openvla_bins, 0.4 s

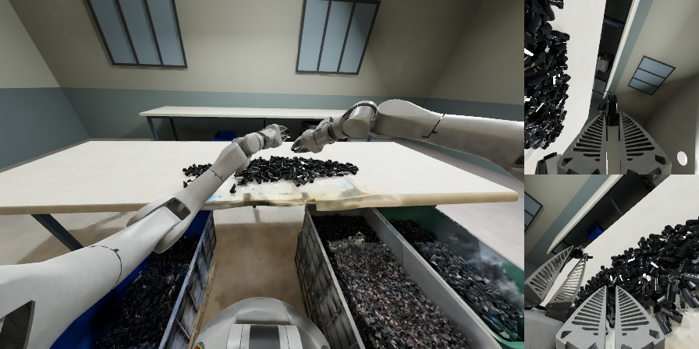R 163 -127 736, -37 11 92, 77 59 24, 14. L 122 -223 776, 55 -36 75, -26 -93 -26, 23. Base. Camera 463, 3 -85 -52

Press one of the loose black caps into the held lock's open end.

110 70 131 156 127 169 0 128 128 128 128 128 128 0 128 128 128
